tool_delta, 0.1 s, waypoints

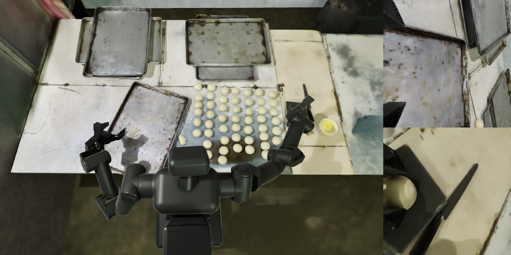R 753 1220 553, 49 74 46, 68 0 -73, 54. L -447 1146 409, 31 57 76, 93 0 -37, 108. Camera 1274, 1 95 33, 100 -1 0

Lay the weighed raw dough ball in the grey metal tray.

R512494478500501500497
